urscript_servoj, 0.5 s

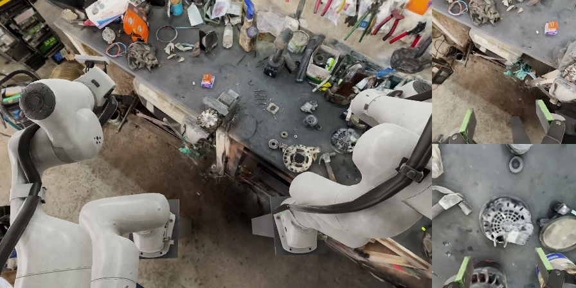R joints -45 -8 5 -151 2 144 -111, 317 -579 134, 0 0 -100, 94 -34 0, 88. L joints 5 -63 5 -160 0 127 11, 354 354 401, 50 -1 -87, -2 -100 0, 87. Camera -45 32 1088, 33 0 -94, -3 -100 -1
servoj([-0.7918, -0.1335, 0.0809, -2.6441, 0.0286, 2.5067, -1.9379]) # right
rq_move(0) # right
servoj([0.0877, -1.0955, 0.0890, -2.7951, -0.0032, 2.2169, 0.1907]) # left
rq_move(1) # left

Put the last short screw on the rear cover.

halt
